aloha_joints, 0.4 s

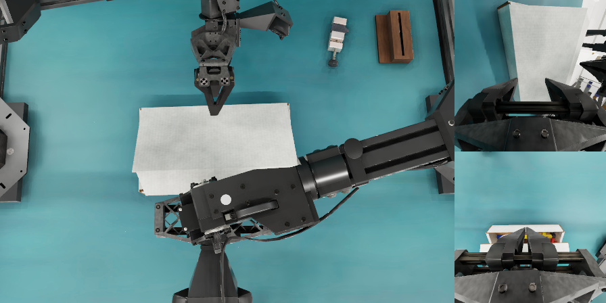R joints 15 32 -25 2 83 -75, -140 24 138, -3 1 -100, 0 100 1, 0. L joints 25 33 -11 -37 88 32, 69 21 102, -66 -1 -75, -75 -1 66, 60. Camera -166 4 766, 21 0 -98, -2 -100 0
[0.429, 0.576, -0.192, -0.651, 1.539, 0.562, 0.94, 0.255, 0.554, -0.442, 0.034, 1.442, -1.309, 0.00]

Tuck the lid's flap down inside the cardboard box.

[0.438, 0.613, -0.178, -0.690, 1.536, 0.598, 1.00, 0.210, 0.531, -0.369, 0.117, 1.380, -1.370, 0.00]
